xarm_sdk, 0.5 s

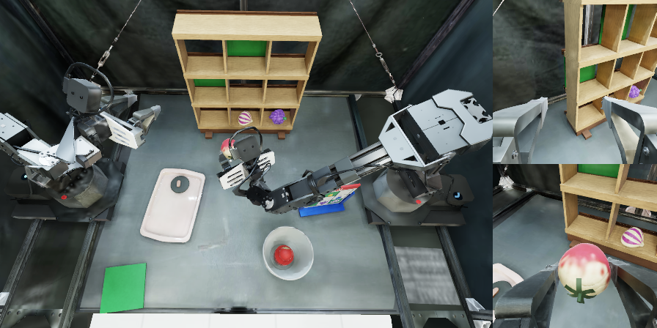R 80 29 149, 82 49 -31, 51 -86 0, 46. L 119 227 284, 85 -48 -22, -49 -87 2, 60. Camera -259 -7 723, 46 -1 -89, 1 -100 2
right.set_servo_cartesian([79.6, 28.8, 149.4, -180.0, -71.7, 30.8])
right.set_gripper_position(651)
left.set_servo_cartesian([119.0, 227.0, 284.5, 175.2, -77.0, -24.5])
left.set_gripper_position(845)

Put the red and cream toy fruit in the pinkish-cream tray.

right.set_servo_cartesian([35.2, 88.4, 132.6, -179.1, -72.3, 42.4])
right.set_gripper_position(568)
left.set_servo_cartesian([138.8, 236.2, 309.4, 178.4, -80.1, -30.6])
left.set_gripper_position(850)
